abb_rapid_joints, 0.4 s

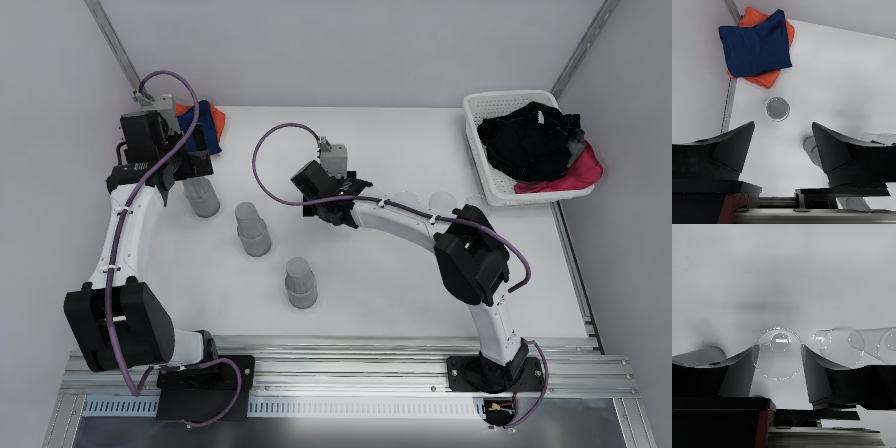R joints 51 122 97 -31 31 40, 372 52 106, 70 4 -72, 3 -100 -3, 69. L joints 9 80 70 -28 1 -1, 391 366 225, 78 9 -62, 14 -99 3, 89. Camera -150 36 951, 48 0 -88, 1 -100 0
T_ROB_R: MoveAbsJ [51.2,122.0,97.1,-31.2,31.3,40.3], vmax, fine, tool0;
T_ROB_R: g_MoveTo 69.4;
T_ROB_L: MoveAbsJ [9.2,79.6,69.6,-27.8,1.3,-0.9], vmax, fine, tool0;
T_ROB_L: g_MoveTo 89.2;

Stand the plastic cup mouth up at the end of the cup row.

T_ROB_R: MoveAbsJ [50.5,121.7,95.6,-31.4,34.0,39.3], vmax, fine, tool0;
T_ROB_R: g_MoveTo 68.5;
T_ROB_L: MoveAbsJ [9.9,79.1,67.8,-24.0,-0.6,0.0], vmax, fine, tool0;
T_ROB_L: g_MoveTo 89.5;
